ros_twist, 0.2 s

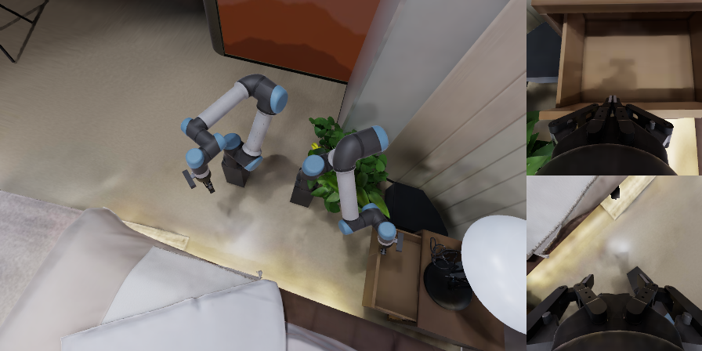R 327 -241 377, 1 1 -100, -64 -77 -1, 85. L 291 745 144, -1 34 -94, 100 -1 -1, 1. Camera 734 191 1629, -39 -13 -91, -31 95 0

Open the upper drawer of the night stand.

right_twist: {linear: {x: 0.000, y: 0.000, z: 0.000}, angular: {x: 0.00, y: 0.00, z: 0.00}}
right_gripper: {position: 0.085}
left_twist: {linear: {x: -0.001, y: 0.002, z: -0.001}, angular: {x: 0.00, y: 0.00, z: 0.00}}
left_gripper: {position: 0.000}
